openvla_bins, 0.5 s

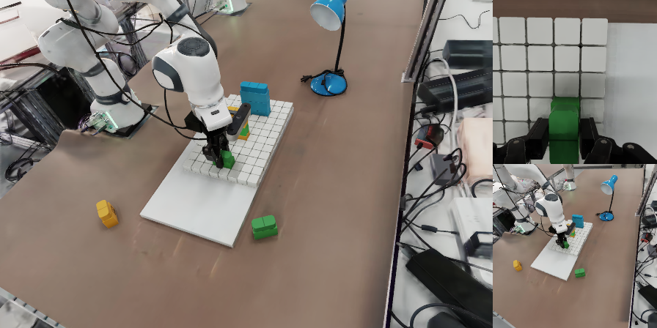R -71 -19 899, 12 65 75, -35 73 -58, 30. Camera 722, -12 -65 -75

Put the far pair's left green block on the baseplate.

129 136 138 128 128 128 0
